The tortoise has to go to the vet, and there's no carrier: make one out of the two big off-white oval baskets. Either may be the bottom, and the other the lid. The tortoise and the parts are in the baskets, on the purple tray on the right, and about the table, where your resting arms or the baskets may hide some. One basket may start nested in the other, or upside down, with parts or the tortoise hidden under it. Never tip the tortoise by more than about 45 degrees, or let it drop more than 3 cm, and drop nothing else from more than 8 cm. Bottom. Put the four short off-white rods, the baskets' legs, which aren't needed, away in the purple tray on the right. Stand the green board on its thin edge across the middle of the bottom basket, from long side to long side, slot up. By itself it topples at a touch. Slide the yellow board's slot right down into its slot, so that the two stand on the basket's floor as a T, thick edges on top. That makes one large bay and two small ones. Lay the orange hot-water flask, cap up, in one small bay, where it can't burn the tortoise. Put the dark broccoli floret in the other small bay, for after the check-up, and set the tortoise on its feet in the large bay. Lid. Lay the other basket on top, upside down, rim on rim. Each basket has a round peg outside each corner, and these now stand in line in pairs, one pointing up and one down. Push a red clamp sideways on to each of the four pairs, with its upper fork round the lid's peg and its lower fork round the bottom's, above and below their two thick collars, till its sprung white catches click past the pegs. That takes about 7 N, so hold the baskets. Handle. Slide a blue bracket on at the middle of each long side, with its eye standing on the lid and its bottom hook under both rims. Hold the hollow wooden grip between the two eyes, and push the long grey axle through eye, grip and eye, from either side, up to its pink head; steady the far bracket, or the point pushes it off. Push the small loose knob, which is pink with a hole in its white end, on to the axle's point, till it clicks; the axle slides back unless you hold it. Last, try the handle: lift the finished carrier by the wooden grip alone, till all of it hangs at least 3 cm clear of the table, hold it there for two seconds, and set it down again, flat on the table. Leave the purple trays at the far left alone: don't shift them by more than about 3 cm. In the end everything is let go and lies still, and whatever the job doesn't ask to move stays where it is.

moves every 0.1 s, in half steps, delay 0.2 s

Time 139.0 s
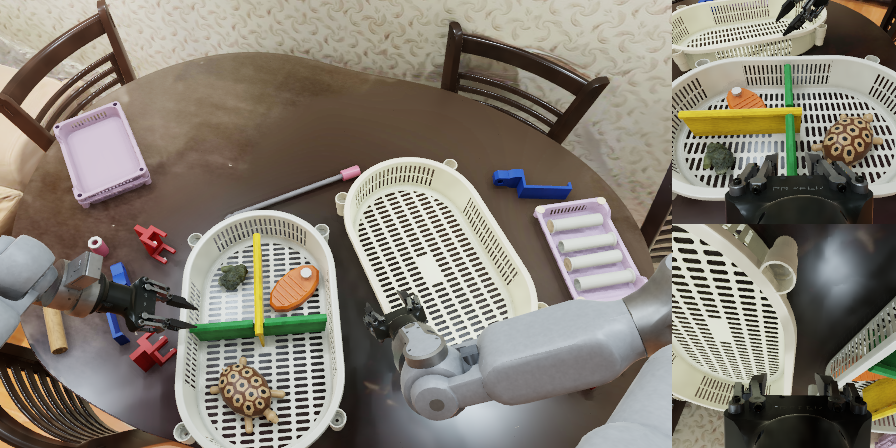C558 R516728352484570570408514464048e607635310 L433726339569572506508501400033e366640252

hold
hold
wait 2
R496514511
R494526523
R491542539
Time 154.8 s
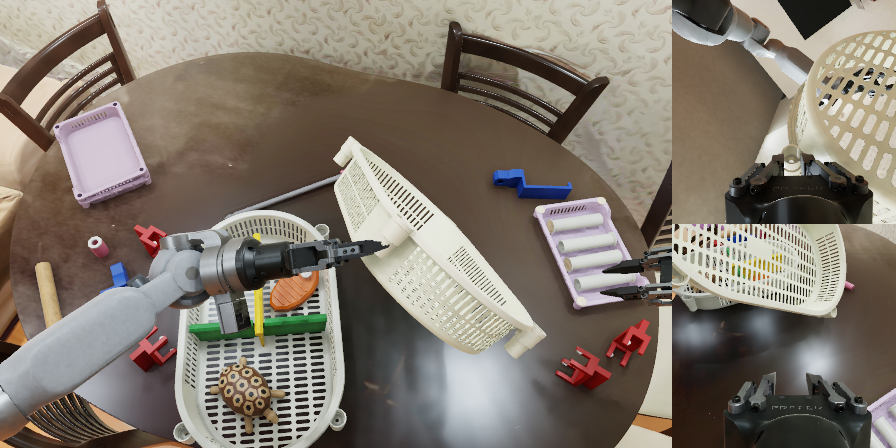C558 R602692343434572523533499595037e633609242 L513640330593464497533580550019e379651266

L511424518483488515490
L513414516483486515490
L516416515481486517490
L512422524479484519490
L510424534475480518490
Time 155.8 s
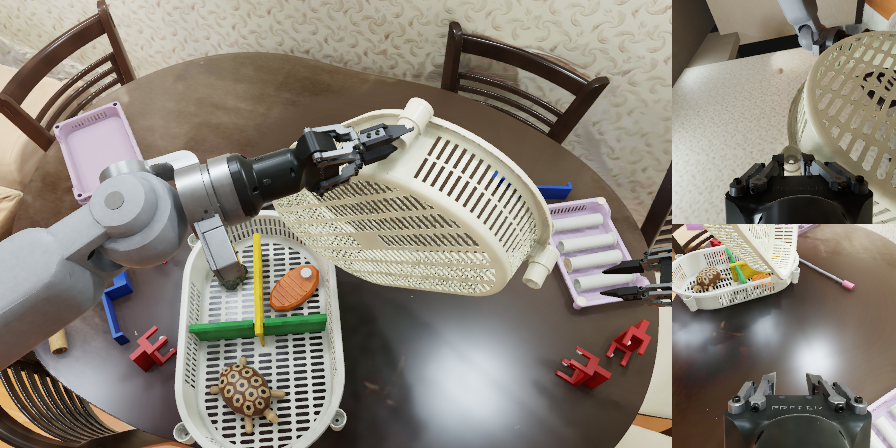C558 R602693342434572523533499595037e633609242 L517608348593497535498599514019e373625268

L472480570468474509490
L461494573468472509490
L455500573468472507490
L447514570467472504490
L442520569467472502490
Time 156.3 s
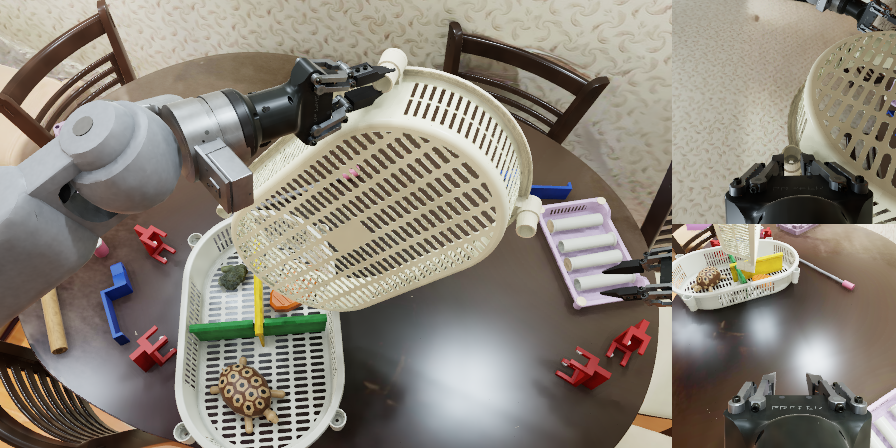C558 R602693342434572523533499595037e633609242 L510605366581521555490597477019e377614273

L439532563469474503490e512496512
L439540559469476501490e512502512
L440548553469476501490
L439552550471476501490
L440556543473480502490
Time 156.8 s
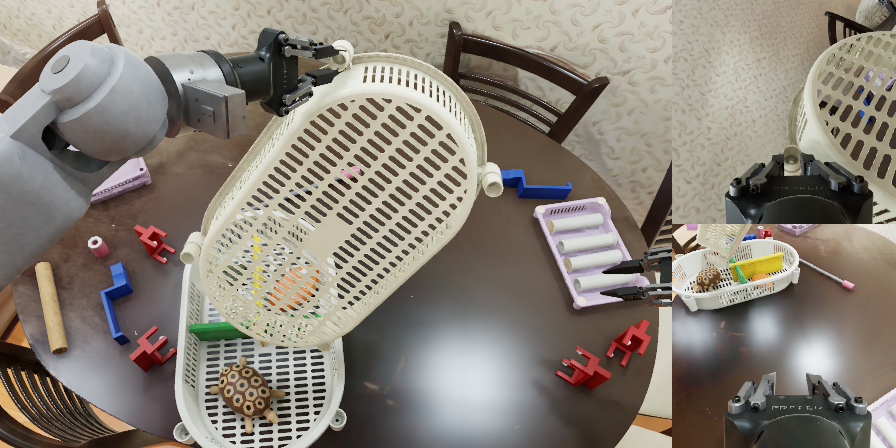C558 R602693342434572523533499595037e633609242 L497613380568538563497587451019e380611276

L439560538473480502490
L439564534476480500490
L440564530476482498490
L439572526476482498490
L437572524476482498490
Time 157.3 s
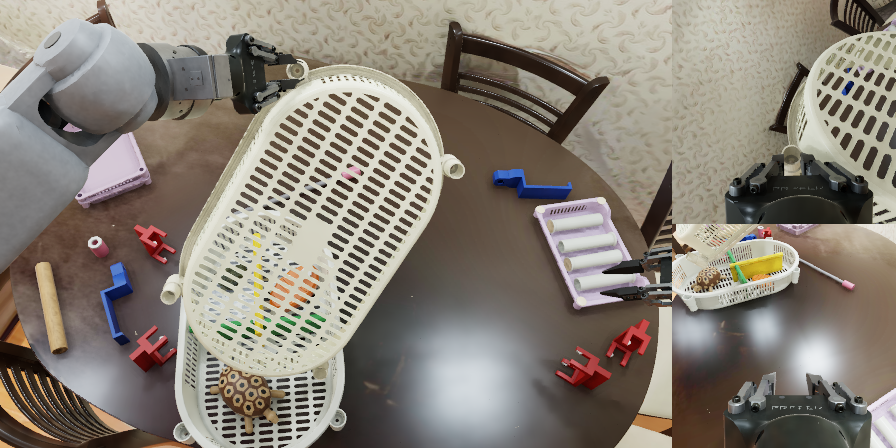C558 R602693342434572523533499595037e633609242 L482628390556554563509572431019e381612277

L438572518476484496490
L436572518478484496490
L437574514478484496490
L440576508478484496490
L440576506481484495490
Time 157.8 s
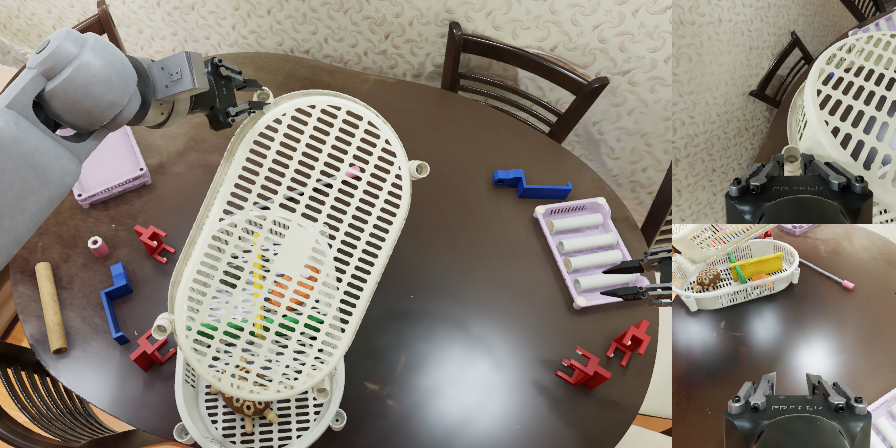C558 R602693342434572523533499595037e633609242 L468646394549564559522557420019e380616277

L440576504481486495490
L441578502481486495490
L441576500481484493490
L442578496481484493490
L442578496481486493490e491514490
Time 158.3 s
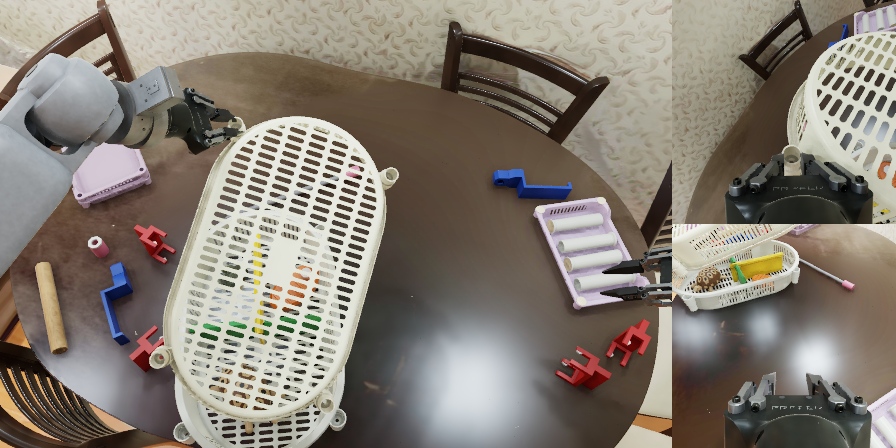C558 R602693342434572523533499595037e633609242 L455664395545571554535541416019e379621275

L444578495481486493490e491512490
L440578494483486493490
L445578489483486493490
L445580487483486493490
L450578485483486491490
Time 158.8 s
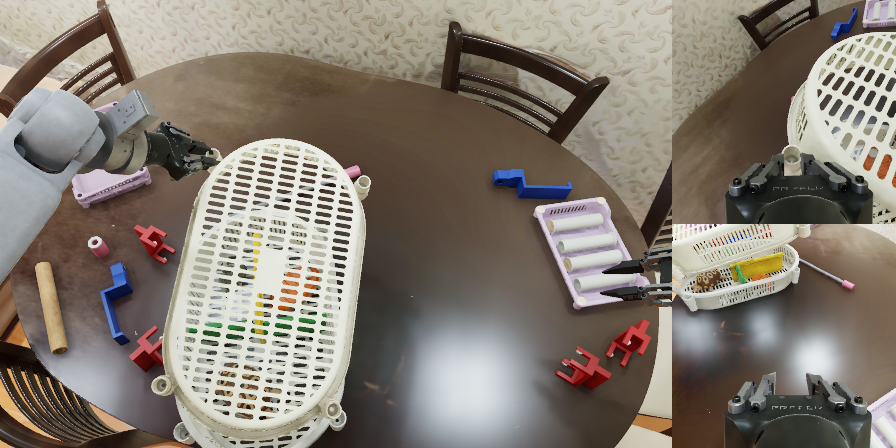C558 R602693342434572523533499595037e633609242 L442682394544576548548526416019e377627273

L448580483483486491490
L448580481483488491490
L451578479484488489490
L453574480486488489490
L456568482487488492490e497510493
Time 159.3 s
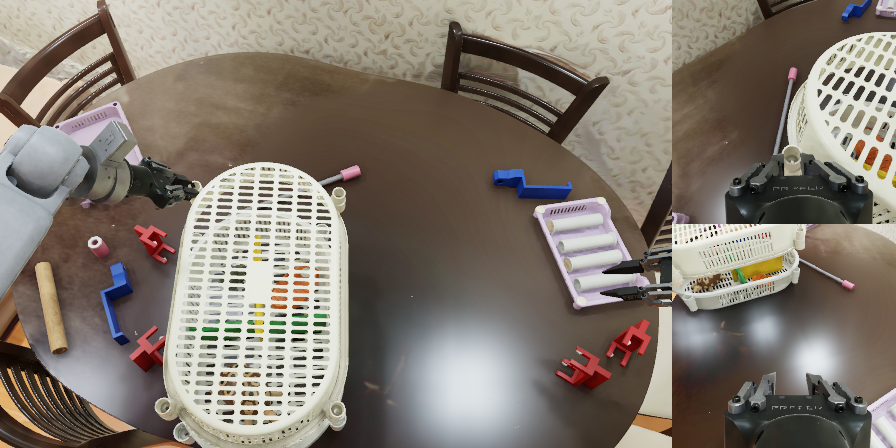C558 R602693342434572523533499595037e633609242 L431701390545578543559510420019e376633270

L470546487491492494490e498500498
L475530492494496499490
L487510496
L495508495
L499504496
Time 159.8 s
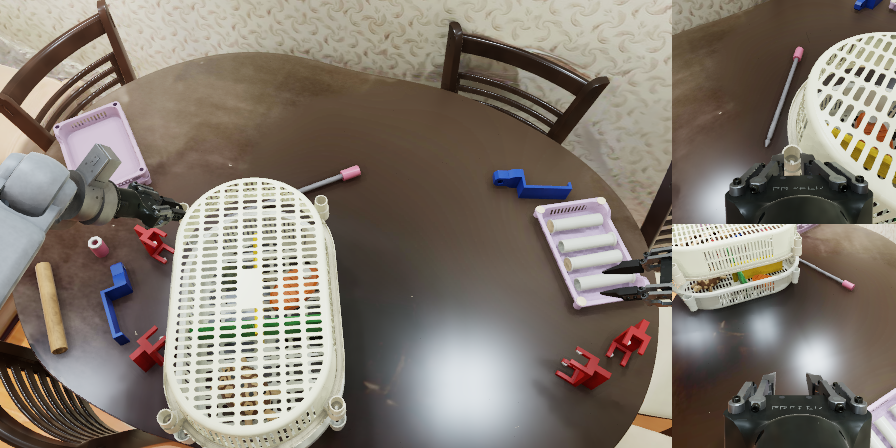C558 R602693342434572523533499595037e633609242 L424712388546579541565502424019e376636269

L501504496
L501504496
L501502496
L499502496
L499504494
L499504496
L499502496
L499502496
L499504496
L499504496
L501516496
L501528496498500498490
L501542496
L498548498498500498490
L498546498
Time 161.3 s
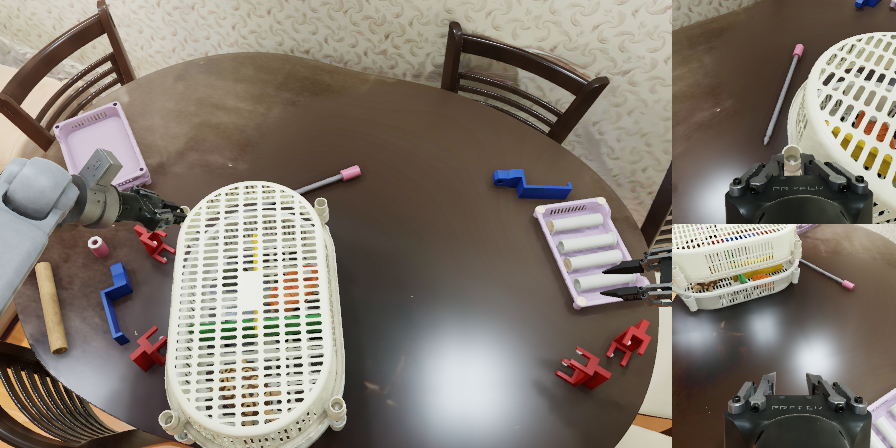C558 R602693342434572523533499595037e633609242 L425715388546579541565501424019e376637270

L497542495
L496532497
L497524495
L496518497
L496516497
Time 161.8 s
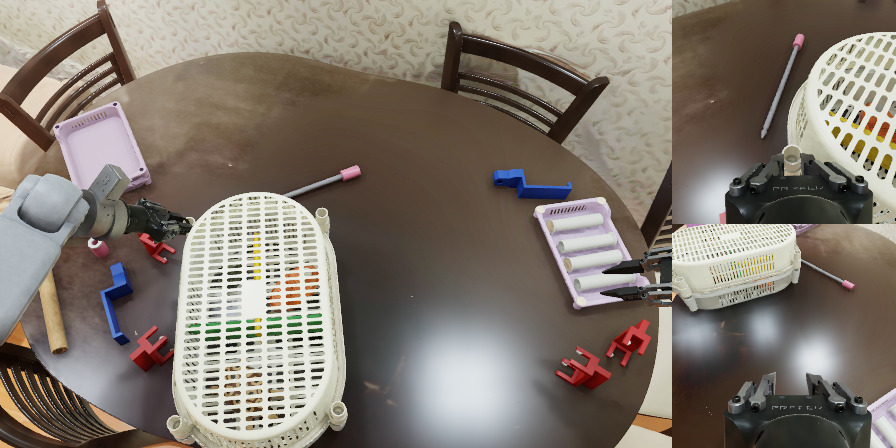C558 R602693342434572523533499595037e633609242 L425724388547578540565500424019e379642271

L499512496
L497508495
L496504497e499490504
L498504498e499490504
L496502497
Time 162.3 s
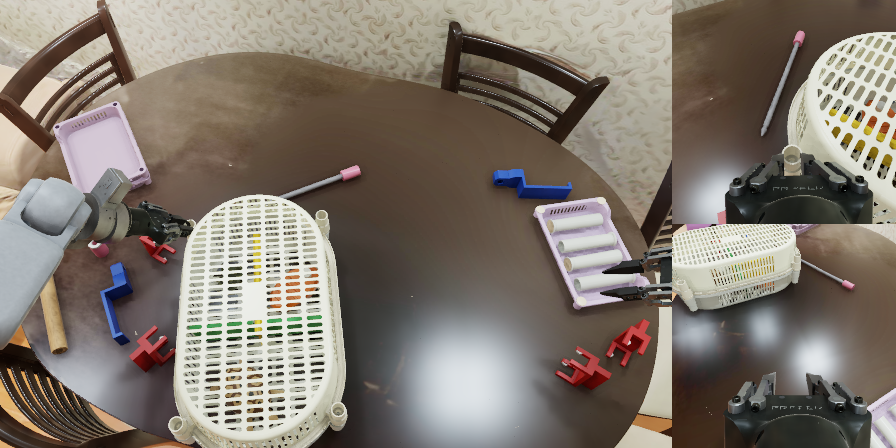C558 R602693342434572523533499595037e633609242 L425726388547578540565500424019e379642271

hold
hold
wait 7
L500500500500500500520
L500500500500500500520
L500500500500500500517
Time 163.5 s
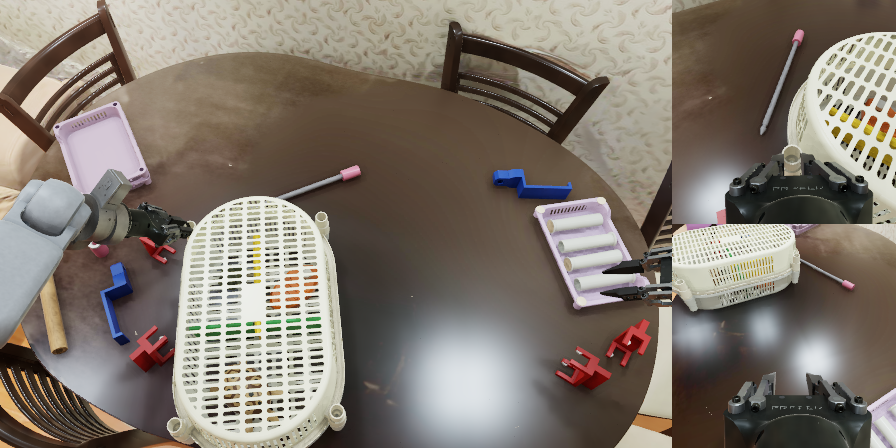C558 R602693342434572523533499595037e633609242 L425726388547578540565500424020e379641271

L500502500498500500505
hold
hold
hold
L493490493
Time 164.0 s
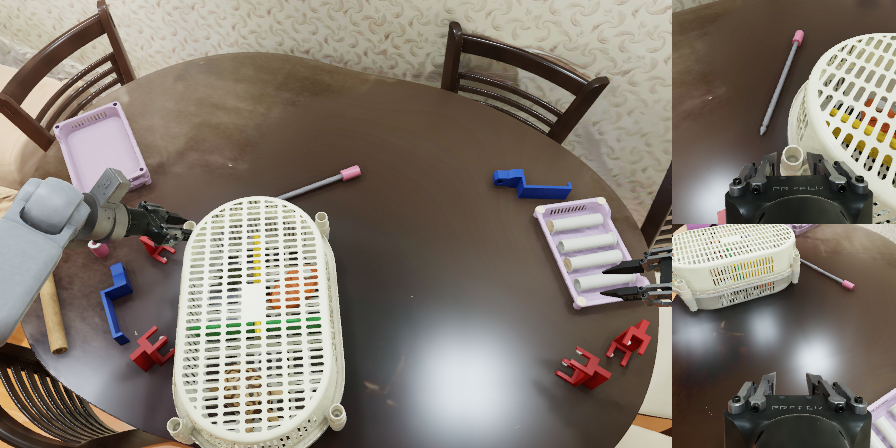C558 R602693342434572523533499595037e633609242 L425726388548578540565500424037e379641271

L486478487
L473456479
L469442470
L469434470503506507500
L478436474504514513500
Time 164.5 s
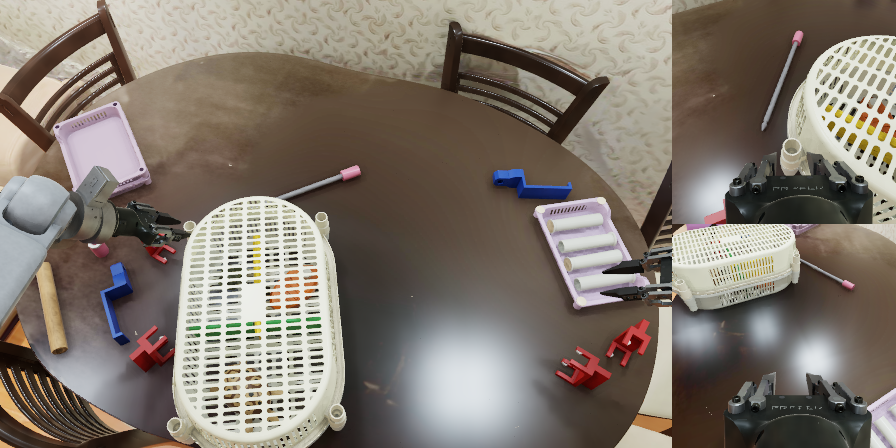C558 R602693342434572523533499595037e633609242 L419719383547579539565499424037e375637269

L497458483504528527500
L503482492502536537500
L511496498501542543500
L498506500500544547500
L489514502500546549500
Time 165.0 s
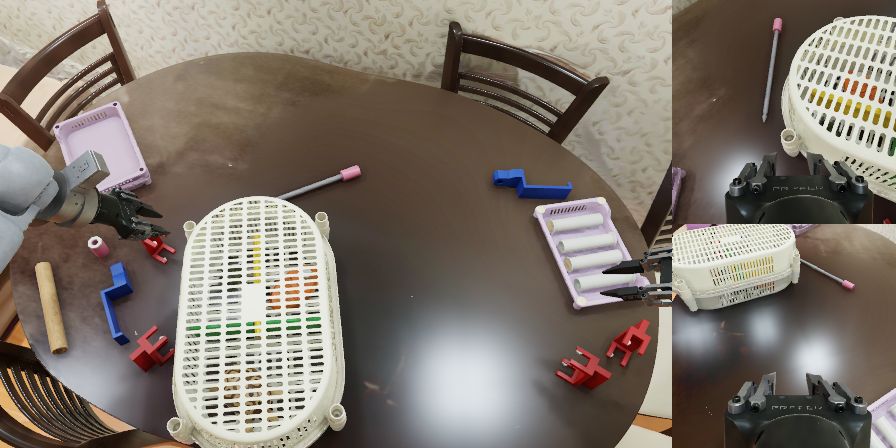C558 R602693342434572523533499595037e633609242 L416710379533589531541516410037e374626270

L481520503498544548500
L475526506496542548500
L468530511496542550500
L463538516495542552500
L462542520495540552500
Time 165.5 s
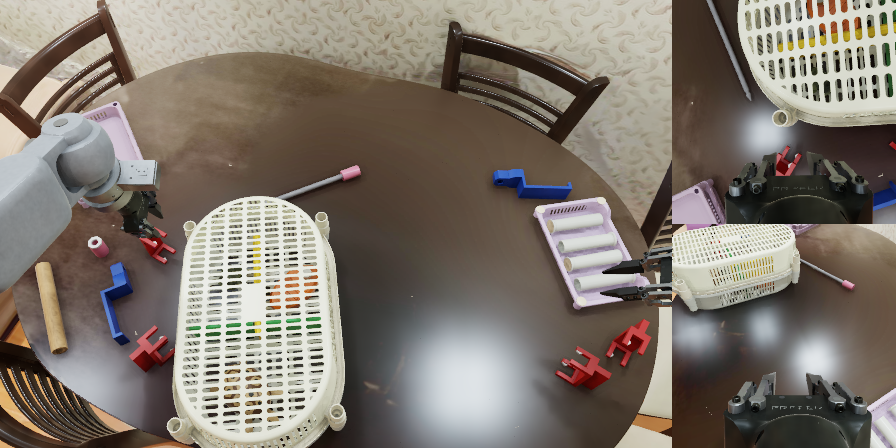C558 R602693342434572523533499595037e633609242 L410716381501598521492521403037e386618282

L464546522496534550500
L465550525496532548500
L474552520496526538500e552540529
L479546519497518532500e541546521
L486532512499510520500
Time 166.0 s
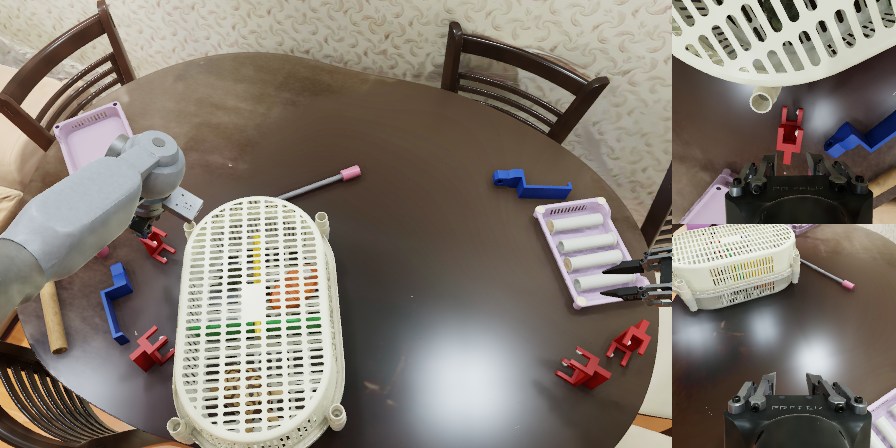C558 R602693342434572523533499595037e633609242 L401728387465591523454505411037e400619292

L495522507500508512500
L491510505501502506500
L500506500
hold
hold
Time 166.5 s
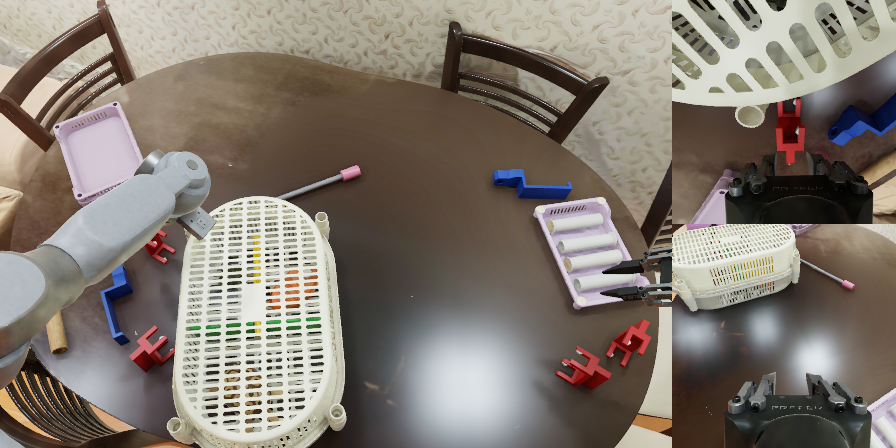C558 R602693342434572523533499595037e633609242 L399732389457586525450500414037e406625295

hold
L498520502500500500518
L493538505498500500518
L487560506498500500512
L480570511
L478560508e519560497
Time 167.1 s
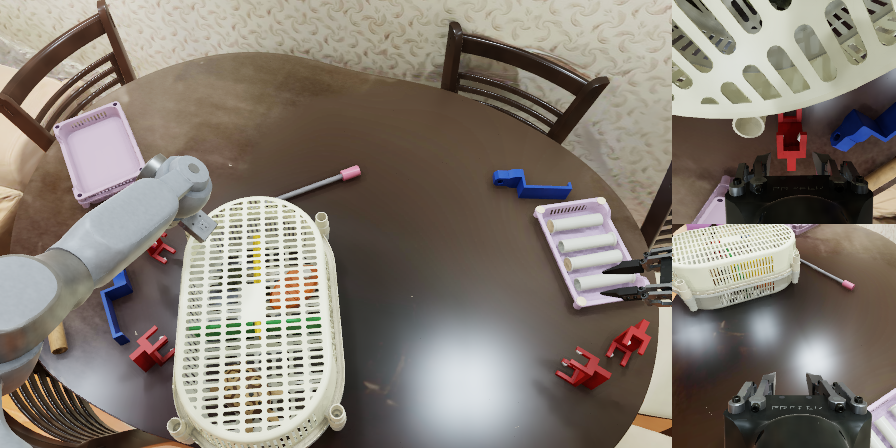C558 R602693342434572523533499595037e633609242 L398737389457587525450500414053e408628295

L483544507e515548494
L491530507
L493524505
L495512503
L498504502
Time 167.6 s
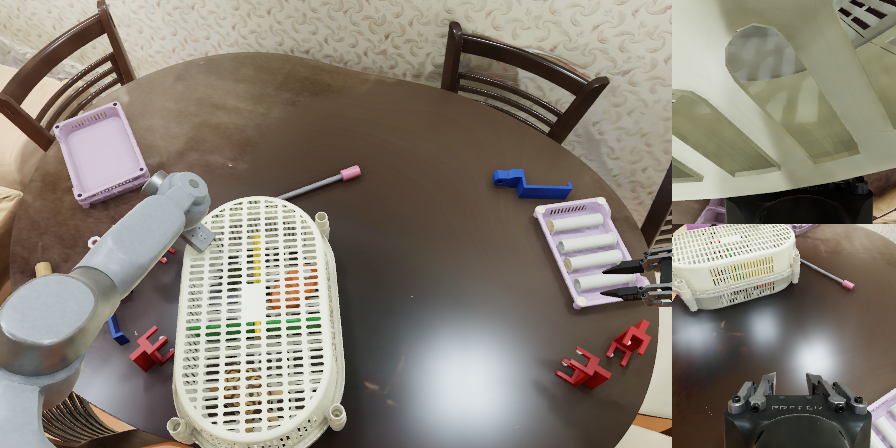C558 R602693342434572523533499595037e633609242 L395750391457587524450499413054e413640295

hold
hold
hold
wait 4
L500500500500502500460
L500500500500500500460
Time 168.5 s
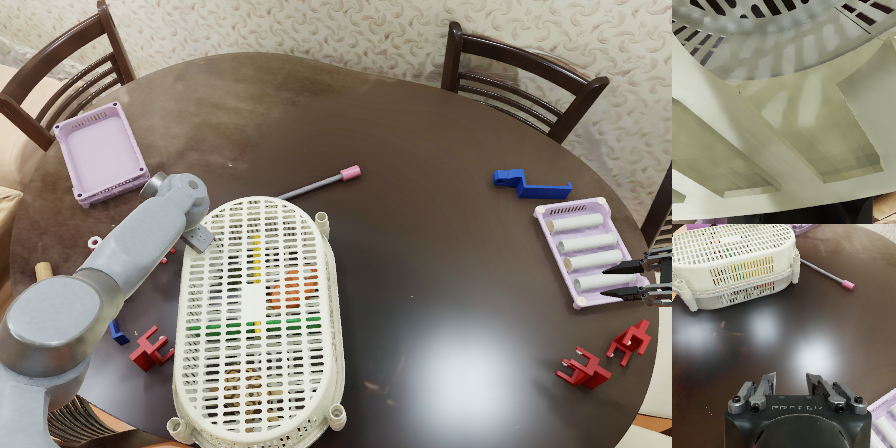C558 R602693342434572523533499595037e633609242 L394750391456587524450499413054e414641295

L500500498500500500460
L498500498500500500463
L498500498500500500463
L498498500500500500463
hold
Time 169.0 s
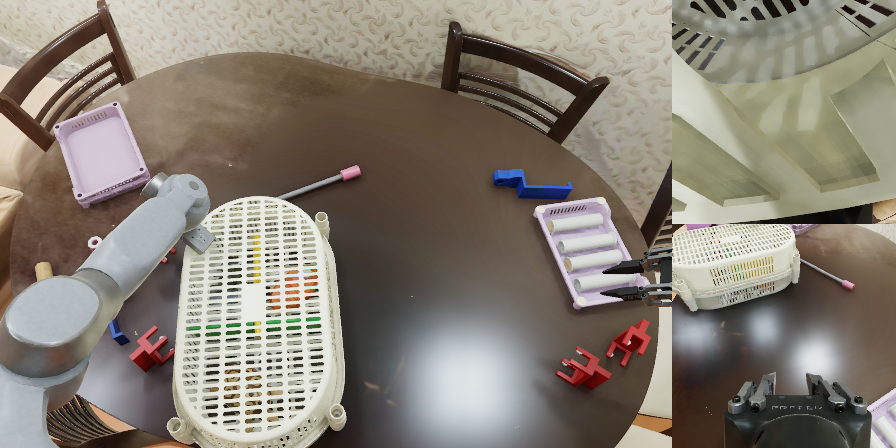C558 R602693342434572523533499595037e633609242 L395750391457587525449499414038e413640295

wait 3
L498484500
L498470500
L500440500
L503420494498502498490
L510404479491510490490
L515400460482516485490e422432468
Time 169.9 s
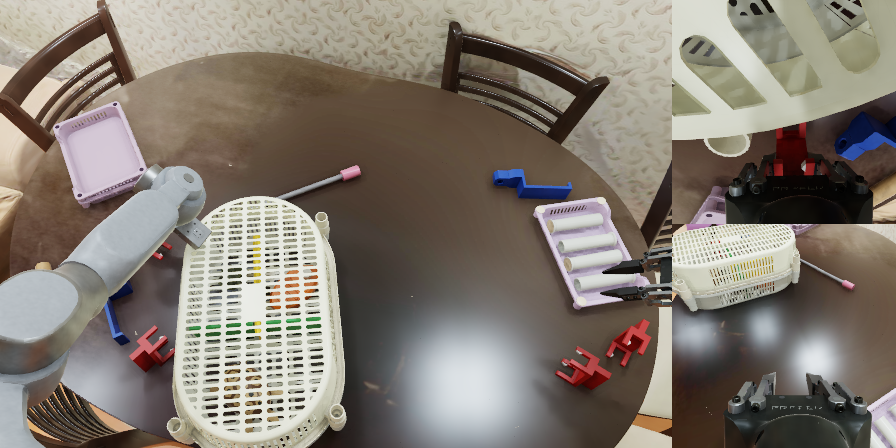C558 R602693342434572523533499595037e633609242 L394740391457587524449499414038e406632293

L518394444479520480490e416434457
L523394435480524476490
L522400421482528475490
L526412407485530471490
L528434393491530472490
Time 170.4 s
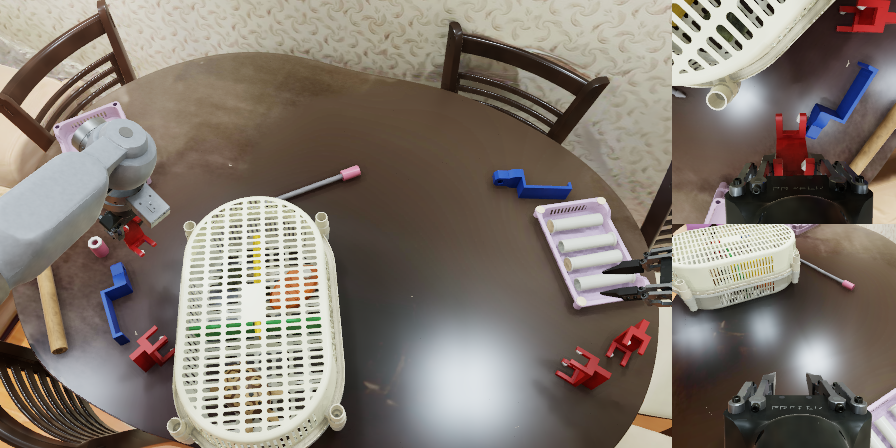C558 R602693342434572523533499595037e633609242 L396716377475596515436495424038e389617284

L530448385498532475490
L533476376507530483490
L536494374514528488490e424496365
L540524371518528499490
L536544374523526510490
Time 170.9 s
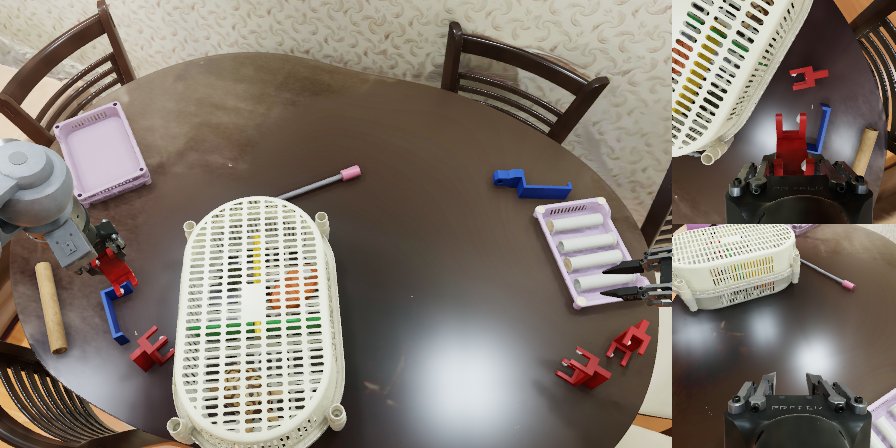C558 R602693342434572523533499595037e633609242 L401703346500598518418510444038e365610254

L543570380522524514490
L540586387521522518490
L535596404517518517490e488552449
L532598420511516516490e496552477
L522584441508512514490
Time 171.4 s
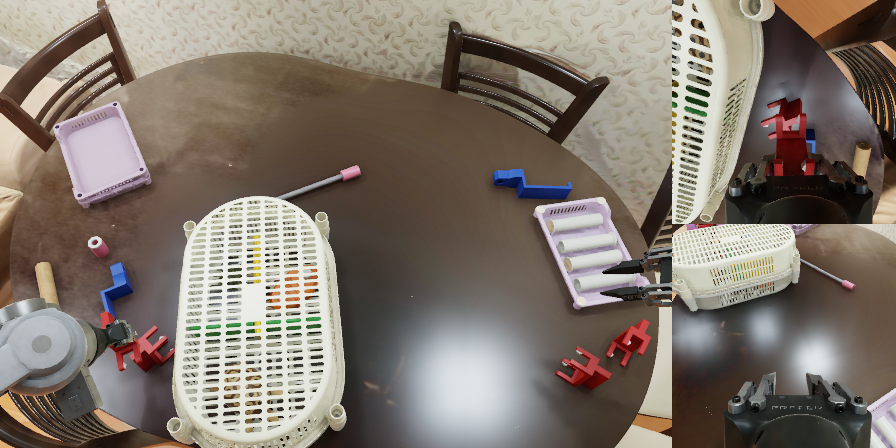C558 R602693342434572523533499595037e633609242 L404717323491592539408507461038e356616231

L518570452507508509490
L511546471505506507490
L508532477
L503512492
L503506496
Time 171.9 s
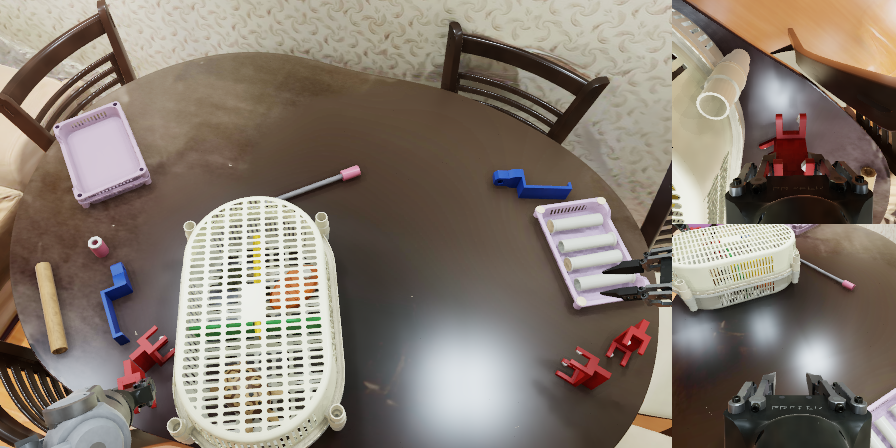C558 R602693342434572523533499595037e633609242 L408735311485587547405500469038e356625229

hold
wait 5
L498514500502500502490
L498528500
L497546495
L496554501
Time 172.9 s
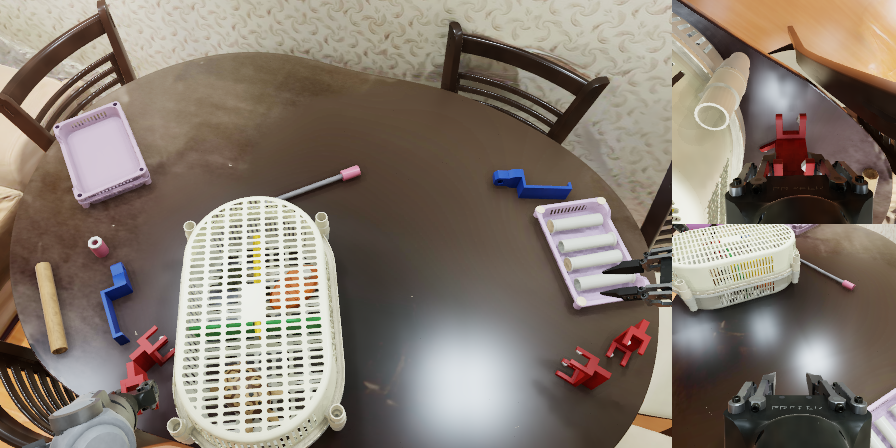C558 R602693342434572523533499595037e633609242 L408738311484587547405499470038e357627231

L496548499
L496536499
L498526500
L498522498
L498512500
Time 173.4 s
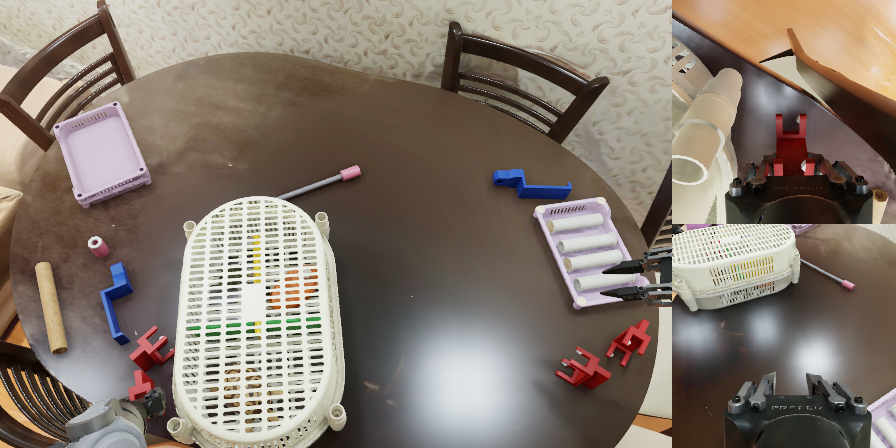C558 R602693342434572523533499595037e633609242 L408748311484587547405499470038e358630235

hold
hold
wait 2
R505510493500502500493 L502498500502500500520
R510520488500504500493 L500498500502500500520
R524546468500508500494 L503486492500500500517
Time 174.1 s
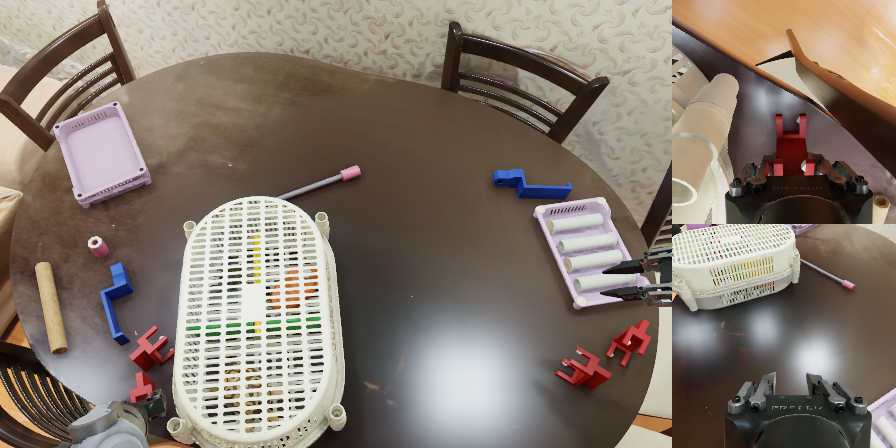C558 R603693342435572524533499594035e633609241 L408750311484586548405499469039e358631235

R532566455500512500500 L504470487498500500505
R543586436498516500500 L507442483
R546592433500518502500e496478489 L508422479
R549596427498518502500e498482502 L511424482
R556600424496518499500 L513436484
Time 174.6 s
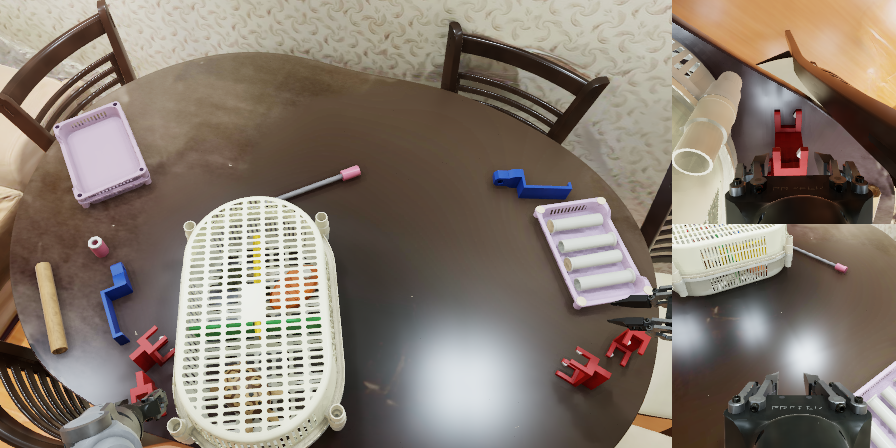C558 R611709332437570533543497590030e632607238 L408740307483587547405499469056e357628231

R550590433496516501500 L506464499487502496500
R545582441496514501500 L500484512475500492500
R534566457500510502500 L487490538466500488500e506490538
R529554462498508502500 L482498544452500484500e512492563
R520536477e503526494 L475496553460498487500
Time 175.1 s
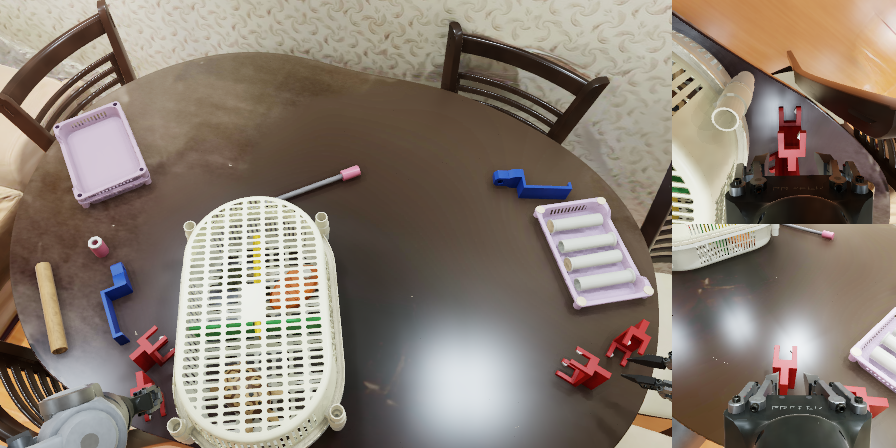C558 R622730316441570540555499584030e633608239 L411733305491595529404499471056e356622231

R512522488e501526482 L472498548467496490500
R506508501 L479502527475496494500
R504504501 L481498525486498498500
L490498510494500499500
Re499508484 L493498507
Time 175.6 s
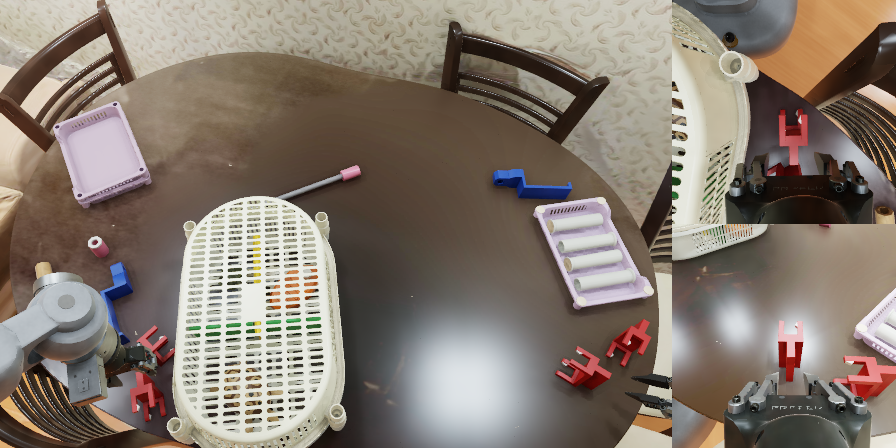C558 R625736313441570540557500582030e633612239 L408733313501600500404501471056e360621244

Re499508484 L498498502
hold
hold
hold
hold
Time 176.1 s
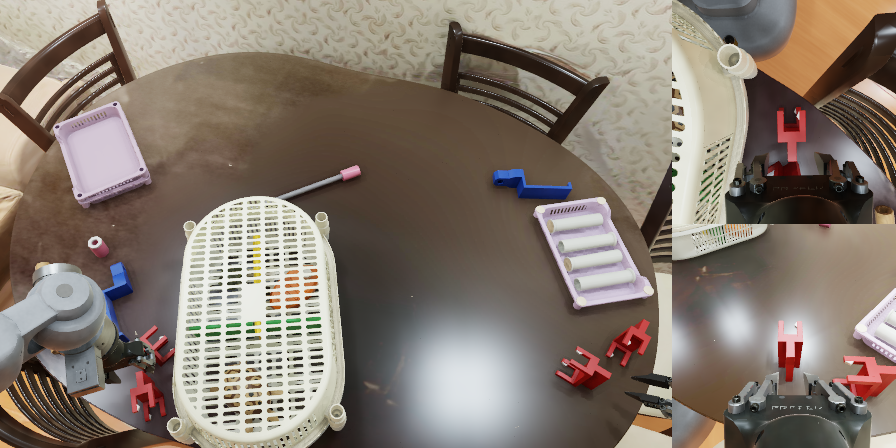C558 R625736313441570540557500583030e633613238 L407733314500600500404500470056e360621246

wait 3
R491512507 L498516502500500502474
R479526515500502500500 L498536502500498502474
R463542526 L500562500500498500482
R450550530e504532527 L498576498500500500495
R455542527e503534519 L499564494
R465530525 L501548494
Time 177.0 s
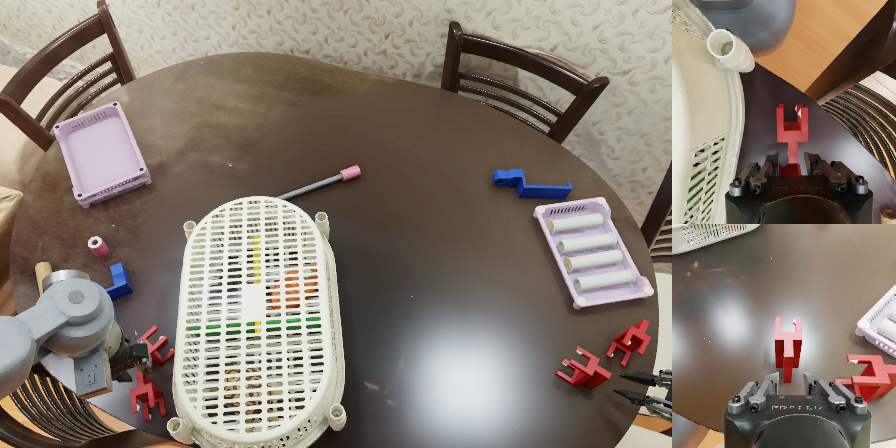C558 R620744317443571541558500582030e634616242 L407743315500600501404500470031e361624248

R477522518 L500536498
R482516513 L501530496
R490508509e499512496 L498516498
R495500505e500510490 L500508498
L500504498
